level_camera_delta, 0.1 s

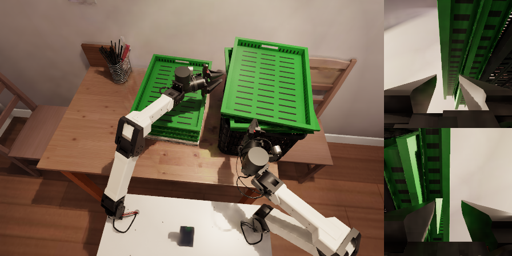R 235 662 446, 21 1 98, 0 -100 1, 37. L 134 670 692, 93 2 37, -1 100 -2, 36. Camera 1004, 1 84 54, 100 -2 0

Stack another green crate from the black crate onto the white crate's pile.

R501497499501499501501 L499495502502499499501
